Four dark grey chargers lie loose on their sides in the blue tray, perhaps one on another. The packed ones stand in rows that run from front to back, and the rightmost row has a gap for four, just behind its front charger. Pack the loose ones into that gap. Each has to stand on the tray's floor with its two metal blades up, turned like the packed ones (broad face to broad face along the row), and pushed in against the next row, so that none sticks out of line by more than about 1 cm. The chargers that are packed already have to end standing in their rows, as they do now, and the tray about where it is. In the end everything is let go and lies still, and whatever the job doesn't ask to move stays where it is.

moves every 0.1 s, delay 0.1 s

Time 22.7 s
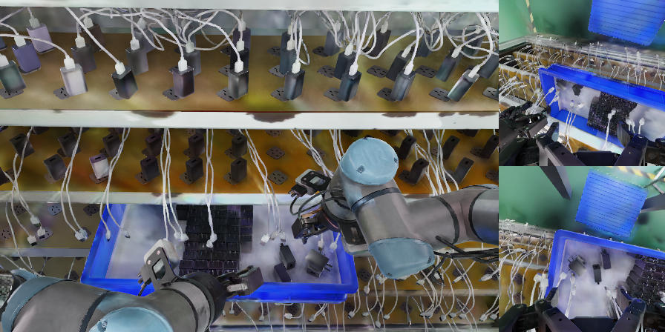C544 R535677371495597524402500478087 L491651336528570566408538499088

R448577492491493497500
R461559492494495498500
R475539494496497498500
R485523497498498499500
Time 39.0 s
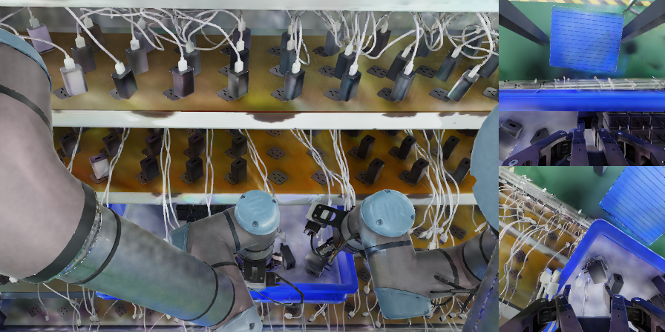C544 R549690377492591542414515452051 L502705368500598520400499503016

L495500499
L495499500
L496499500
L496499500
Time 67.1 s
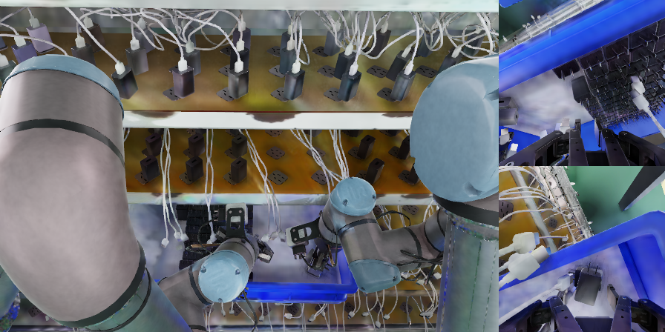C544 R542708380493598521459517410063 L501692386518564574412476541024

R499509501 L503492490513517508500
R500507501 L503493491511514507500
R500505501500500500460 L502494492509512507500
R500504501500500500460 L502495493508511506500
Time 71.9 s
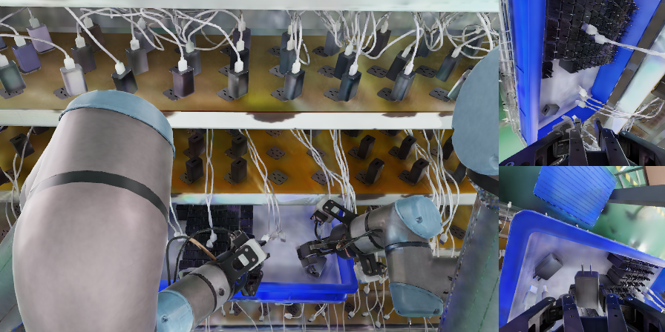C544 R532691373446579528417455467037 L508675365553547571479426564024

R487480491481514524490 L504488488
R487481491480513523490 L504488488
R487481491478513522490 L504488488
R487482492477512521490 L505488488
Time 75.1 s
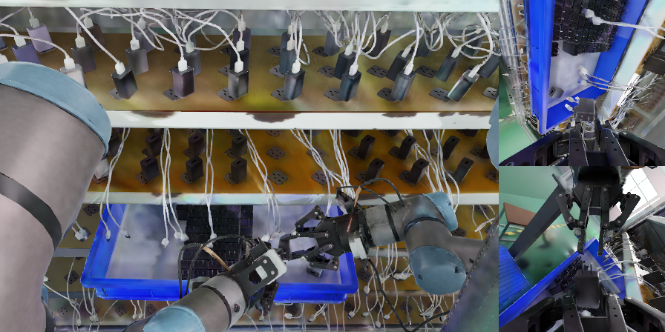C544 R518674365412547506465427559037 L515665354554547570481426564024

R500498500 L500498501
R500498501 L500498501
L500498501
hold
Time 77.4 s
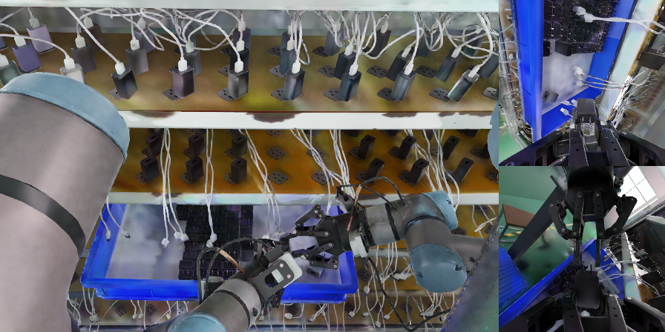C544 R518673365412547506466427560037 L518666357548545575484420558024

L502504503
L503504503
L503504503
L503503502
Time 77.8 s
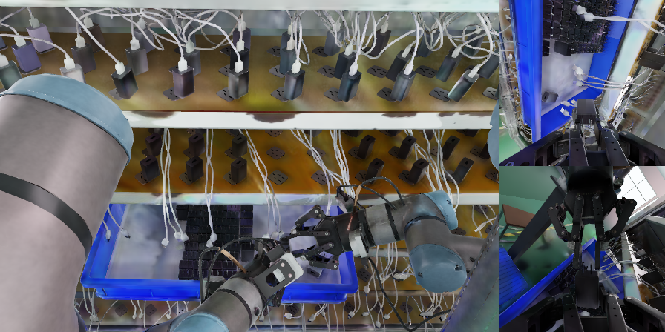C544 R518673365412547506466427560037 L519667358548545576484420558024

L503503502
L502503502
L502503501500501500476
L501503501500501500476
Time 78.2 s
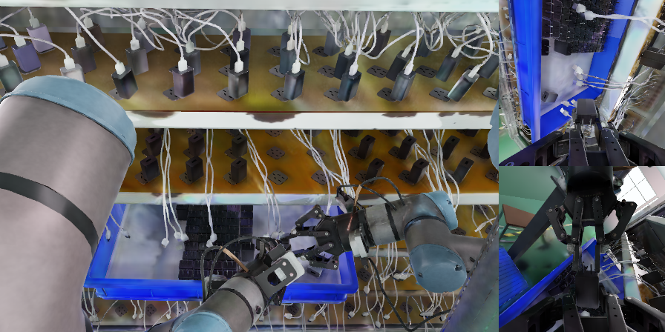C544 R518673365412547506466427560037 L520667358548545576484420558024

L501502500500501500476
hold
L500501501500500500485
L500501500500500500485
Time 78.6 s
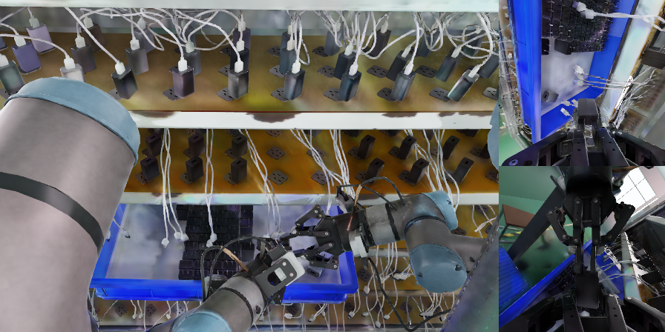C544 R518673365412547506466427560037 L520668358549545575484420558015

L500501500500500500485
R500500500500500500516
R500500499500500500516
R503498499500500500516
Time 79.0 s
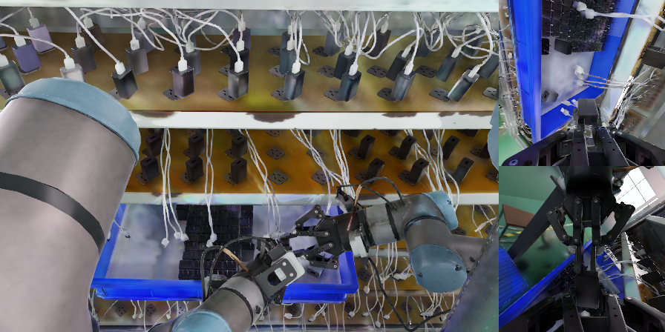C544 R518673365412547506466427560037 L520668358549545575484420558015

R507497499500500500516
R512494499501500500514
R516491500
R518492500502501496500 L499504503498498499490
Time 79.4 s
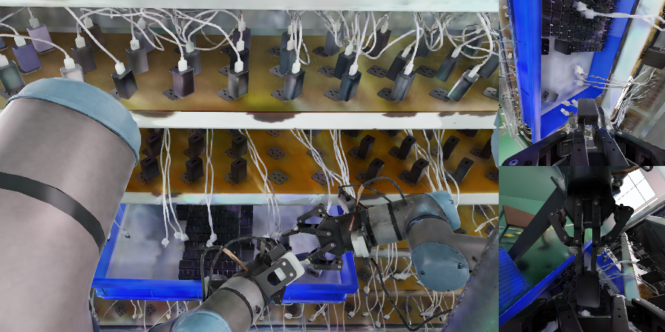C544 R520673365412547506466427560052 L520668358549545575484420558015

R520492500502501492500 L498506505496495497490
R521497500504501485500 L497510509492492494490
R522502501505501479500 L496513511489489492490
R522507502506502475500 L495516513487487490490
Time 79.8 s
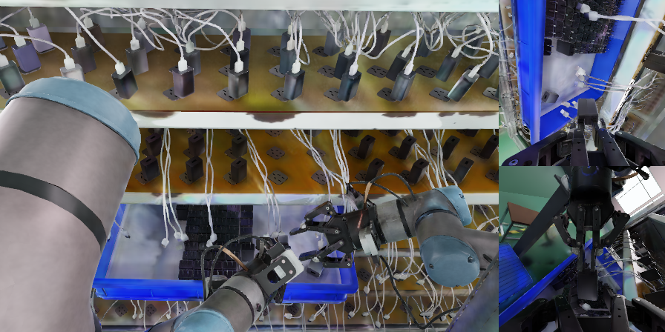C544 R525671365416553508461429559053 L519669360547546575479423560015

R522510503506502472500 L495517514486486489490
R522512504507502472500 L495516515485485489490
R521513505507502472500 L495516515484485489490
R521514505507502473500 L496516516483484489490
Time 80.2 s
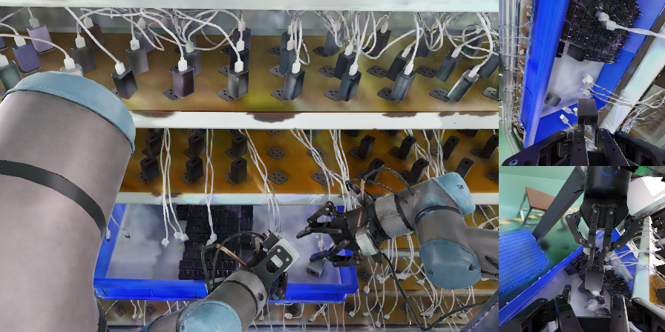C544 R530674365430571512446437556053 L518674363542551575465433565015

R521514506507502473500 L496516516483483489490
R520514506506502474500 L496516516482482489490
R520514506506502475500 L496516516482482489490
R520513506506502476500 L496516515482481490490
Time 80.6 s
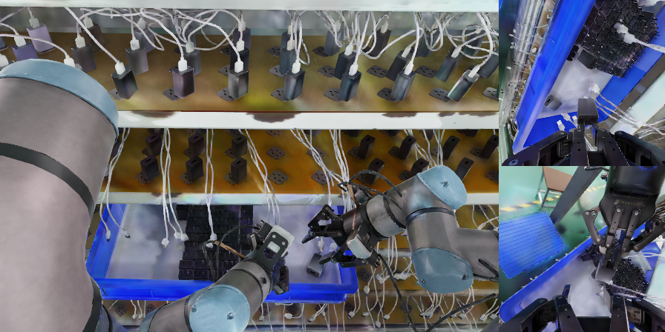C544 R535678366448584516434448554053 L517678367536559572450446568015

R520513506506502477500 L496517515482481490490
R520514506506502478500 L496517515482480491490
R519514506506502479500 L495517515482479491490
R518512506505501481500 L495517515482478492490
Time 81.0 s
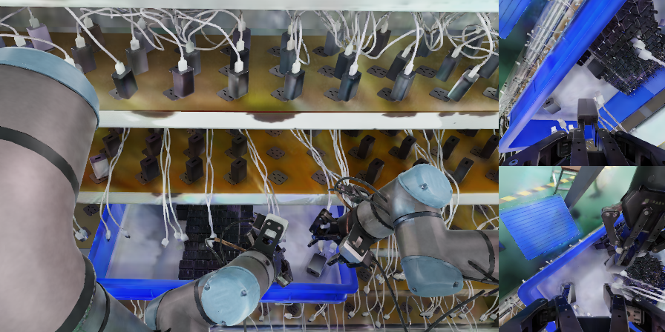C544 R540682367465591521426460553053 L516682371530567568436461566015

R516511505504501484500 L495516515482477492490
R512507504503501489500 L495517514483477492490
R508504503502500493500 L495517514483476493490
R504502503501500496500 L495517513483475493490
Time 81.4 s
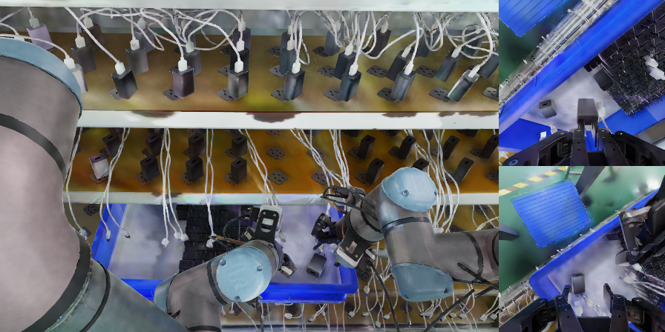C544 R543685368477594523421468553053 L515687375522575563422475557015

R502501502 L495517513483474493490
R501500502 L495517513483473493490
L494517512483473494490
L494518511484472494490
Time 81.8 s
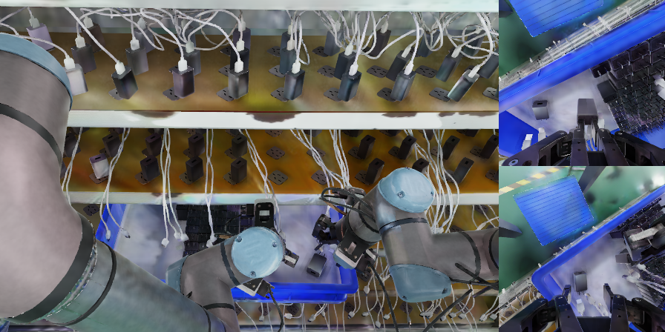C544 R544685368479595524421469553053 L514691378513582555410487542015

L493520510484472494490
L492521509485472494490
L492521508485471494490
L490521506487475495490
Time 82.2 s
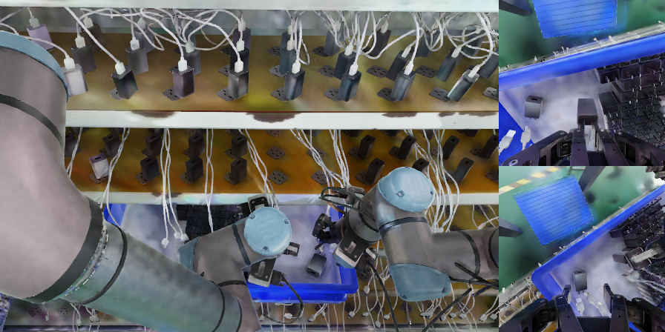C544 R544685368479595524421469552053 L512695380506588546402496521015

L489520504490479496490
L491516502493486498490
L490514501496491499490
L490512500497495499490
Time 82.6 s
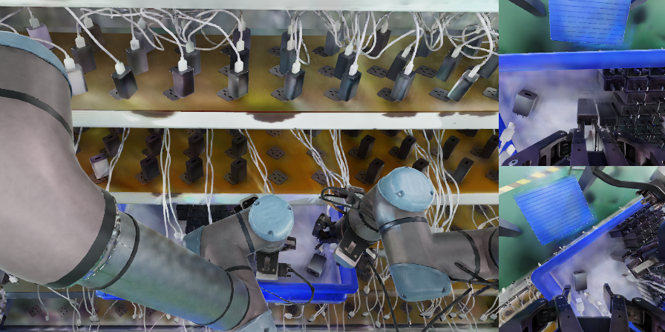C544 R544685368479595524421469552053 L510700381501592540400499505015

L490510500
L489509500
L488508500
L488507500
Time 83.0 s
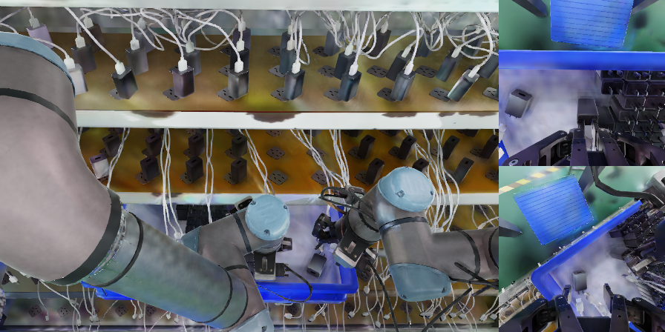C544 R544685368478595524421469552053 L507702381501592539400500503015

L489506500
L489505500
L490504501
L490503501
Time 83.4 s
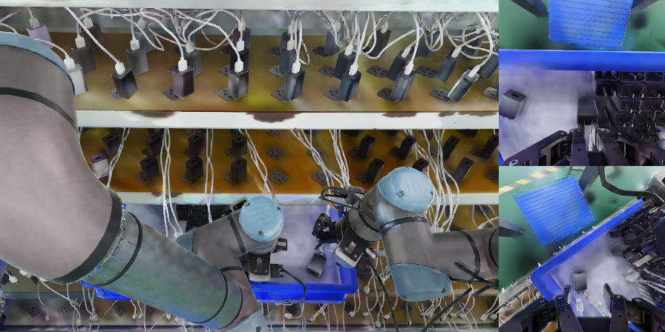C544 R544685368478595524421469552053 L505703382501592539400500502015

L491502501
L492502500
L493501500
L494501500
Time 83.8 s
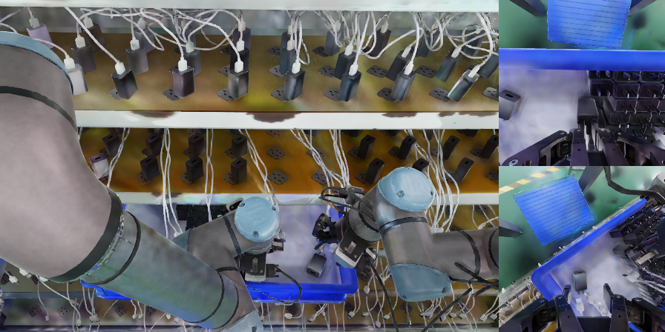C544 R544685368478595524421469552053 L503704382501592539400500502015

L494500500
L495500500
L495500500
L496500500
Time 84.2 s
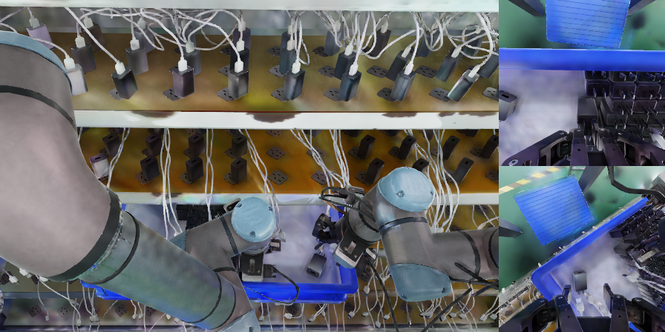C544 R544685368479595524421469552053 L502704382501592539400500502015

L496499501
L496499501
L496499501
L496499500
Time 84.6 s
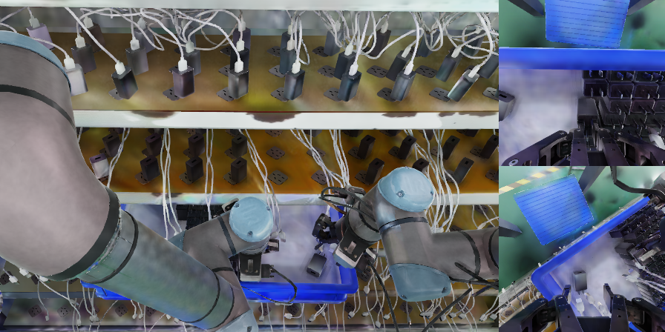C544 R544685368479595524421469552053 L501705382501592539400500502015

L496499500
L496500500
L496500500
L496500500
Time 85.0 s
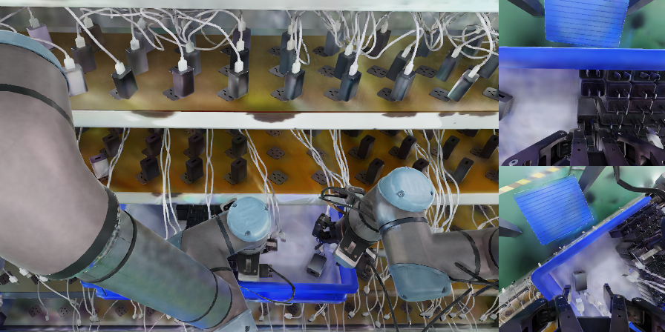C544 R544685368479595524421469552053 L500705382501592539400500502015

L497499500
L498499500
hold
hold
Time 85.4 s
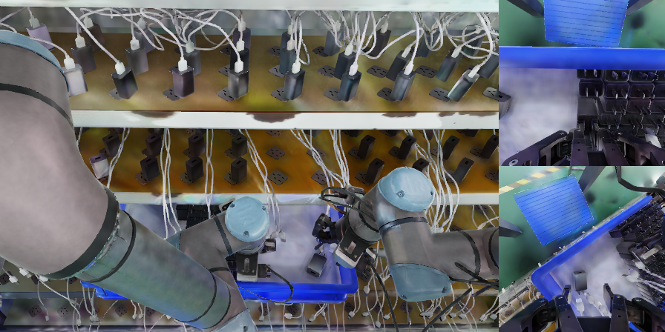C544 R544685368479595524421469552053 L499705383501592538400500502015

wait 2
R499505502501500498500 L500499500500500500514
R498511503502500495500 L500499500500500500509
R497516505502500493500 L500498500500500500509
R496519506503499491500 L500496500500500500509
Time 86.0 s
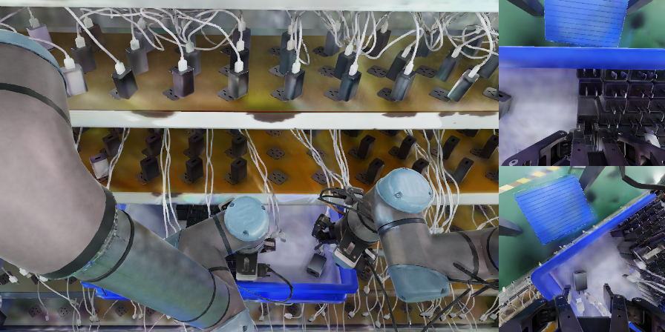C544 R544686368481595525420470552053 L499704383501592539400500502016

R496521507503499489500 L500494500500500500508
R495522507504499487500 L500493500
R495523508504499486500 L500492500
R495521507504499487500 L500492500
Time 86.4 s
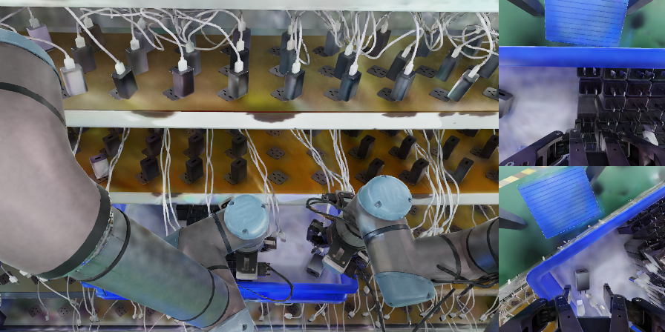C544 R543691370490596527417477551053 L499703383501592539400500502024

R495521507504499486500 L500491500
R495522507504498486500 L500491500
R495522508504498485500 L500491500
R496521507504498485500 L500491500
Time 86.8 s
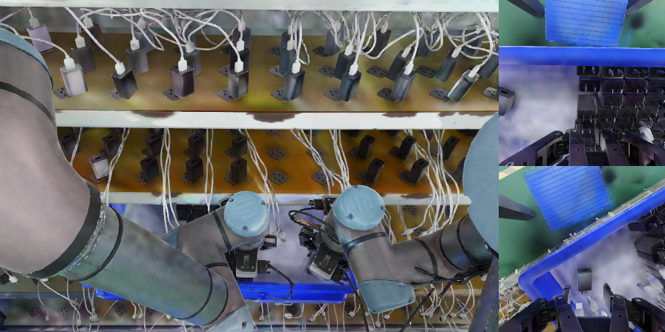C544 R542696372501595530414485549053 L499701382501592538400500502024

R496522508504499485500 L501492500500497498500
R497522508504499484500 L501492500499494495500
R497523508505499484500 L501493499498491492500
R497521508504499485500 L501494499498489491500
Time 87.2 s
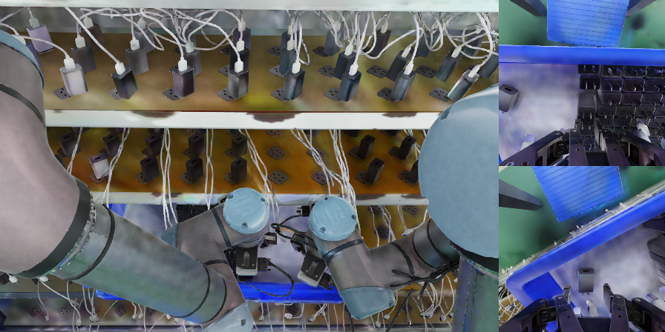C544 R541702373513594533412495548053 L499699382502592538400503500024

R498521508504498485500 L501492499497486486500
R499521508504498485500 L502491498496482483500
R501521508504498488500 L502491498496483482500
R503522509503499490500 L502492497496483483500
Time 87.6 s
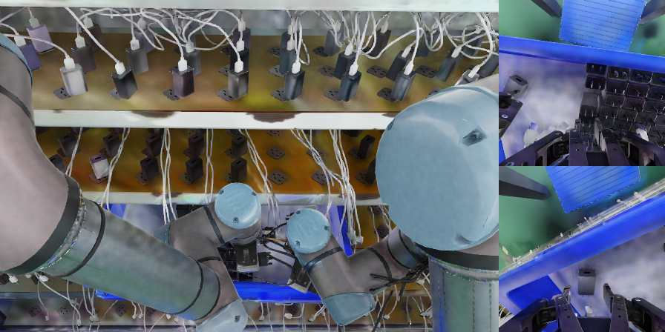C544 R541707375524590536412504547053 L499697382509593536402514487024

R504522509502499493500 L502493497496485485500
R505521509502500494500 L501494498497487487500
R505519508501500496500 L502493497496486484500
R505518507 L502492496495484481500
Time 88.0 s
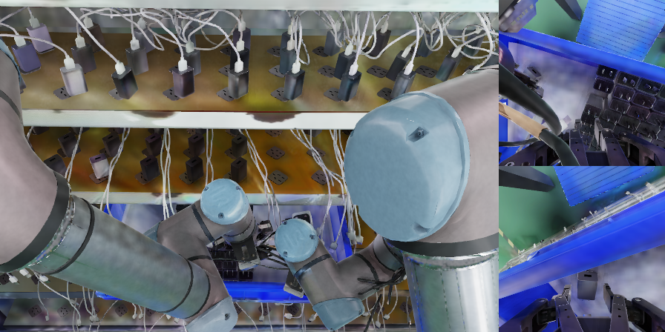C544 R542712377529588538412509547053 L500695381516592535407526475024

R504515506 L503491495493482478500
R504513506 L503490494492481476500
R503509504500500500460 L503489494491481475500
R502506503500500500460 L504488494490481475500
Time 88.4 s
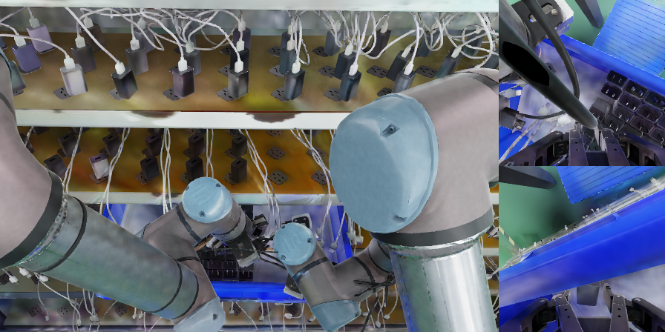C544 R543715379530587538412510546053 L501693380528590533418540460024

R501504502500500500460 L504488494488481475500
R500503501 L504489494487481475500
R500502501500500500461 L503490494486482475500
R500502500500500500464 L503491493485483475500
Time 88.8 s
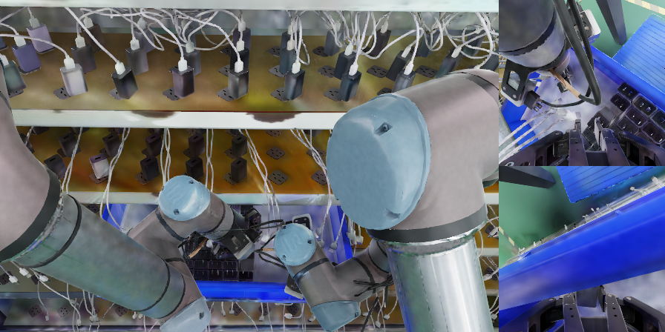C544 R543715379530587539412510547035 L502689379542586530435551444024

R499497499500493500464 L503490494484483475500
R498493498499487500464 L503490494483484476500
R496488497499479500490 L503490494481484477500
R495484497499474500490 L503491494480485477500
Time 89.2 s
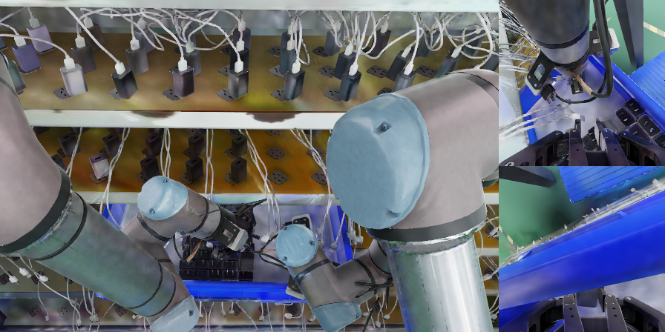C544 R543715379527588540409510541035 L502686377555579526455554429024

R493481497500470500490 L504491494479485478500
R492481497500468500490 L504491494478485478500
R491481497500467501490 L504491494478485479500
R491481497500467501490 L503491494477485480500
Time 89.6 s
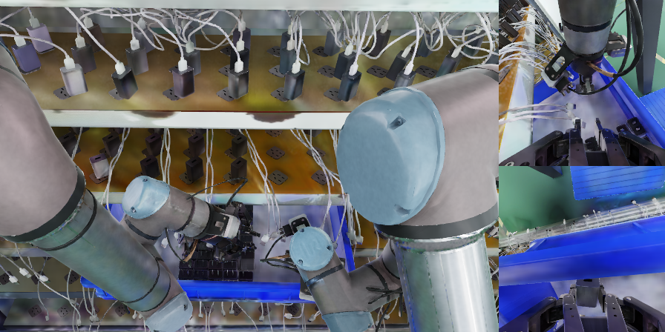C544 R541711378517588545402510517035 L504684376567572520475547415024

R491481497500467502490 L503491493477485481500
R491481497500467503490 L503491493476485482500
R490482497501467504490 L503491492475484482500
R490482497501467504490 L503491492475484483500
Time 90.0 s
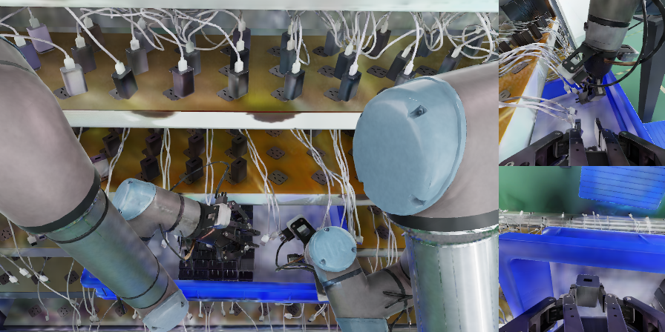C544 R539706377502588547401508489035 L504681374575564516493532406024

R489482497502467505490 L503493494481488487500
R489482496503467506490 L502496495487492491500
R489483496503467506490 L501499497492496495500
R489483496504467507490 L500501498496498498500
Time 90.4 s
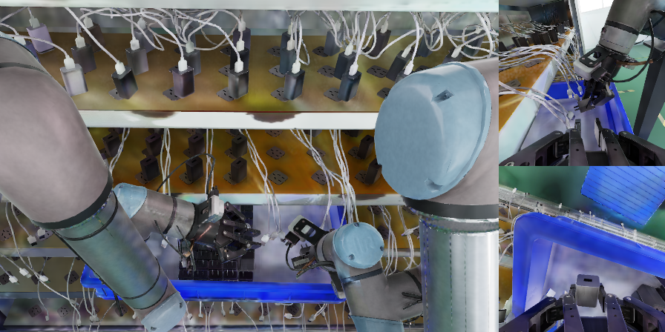C544 R537702376485587546407504463035 L505679373580558514504518402024

R489483496505467507490
R489483496506467508490 L500502500
R488484496507468508490 L500502500
R488484497507468508490
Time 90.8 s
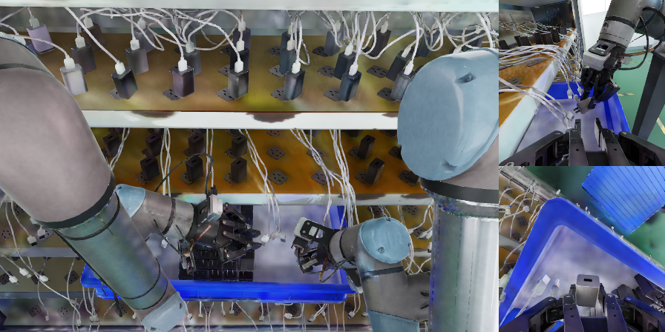C544 R534699375468584543421501439035 L505679373581557514505516401024

R488484497508469509490
R488485496509469509490
R489485496510469509490
R489485496511469509490
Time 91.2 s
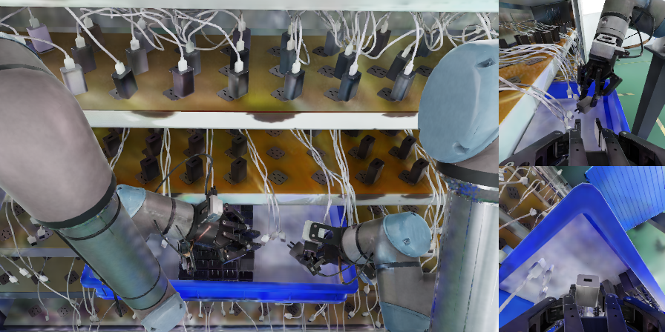C544 R531695375451579537439500420035 L505680373581558514505516401024

R489485496512470509490
R489485496512470509490
R488485496513470509490
R488485496514471508490
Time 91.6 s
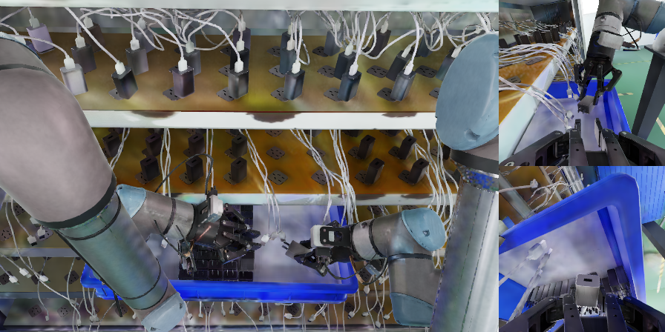C544 R528691373435571529464506407035 L505680373580558514505516401024

R489485497515471508490
R489485497516471508490
R489486497516472507490
R490486497515473507490
